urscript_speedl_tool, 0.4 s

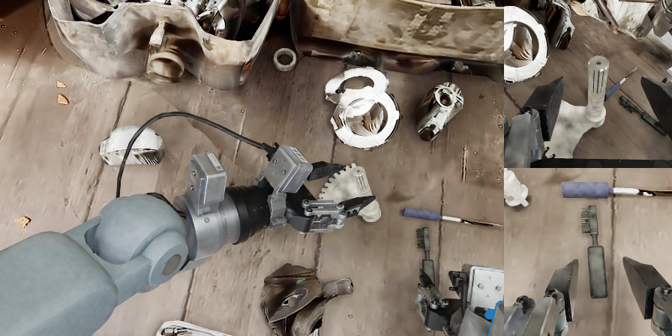R 275 718 107, 5 79 61, 100 -1 -7, 41. L 150 642 217, 88 33 34, 46 -41 -79, 65. Camera 747, 2 94 35, 100 -2 0

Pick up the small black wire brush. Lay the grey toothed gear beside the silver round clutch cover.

speedl(in_tool([-0.008, 0.001, 0.012, 0.01, 0.00, -0.02]), a=5) # right
rq_move(163) # right
speedl(in_tool([0.000, -0.002, 0.030, -0.01, -0.02, 0.01]), a=5) # left
rq_move(107) # left
